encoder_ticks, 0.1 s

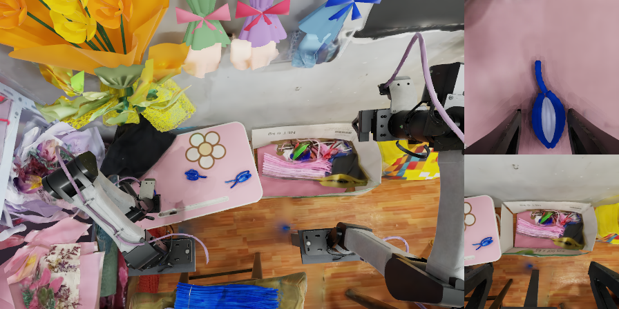R joints -12 75 90 -78 -6 -12, 281 -318 492, 46 0 -89, 2 -100 0, 90. L joints 33 145 21 49 11 35, 195 365 18, 32 -2 -95, -5 -100 0, 43. Camera 59 36 1029, 29 -1 -96, -6 -100 -1
1910,2904,3069,1162,1982,1912,90,2427,3697,2285,2610,2171,2447,43

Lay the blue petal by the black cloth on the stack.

1910,2904,3069,1162,1982,1912,90,2426,3708,2288,2612,2172,2452,34
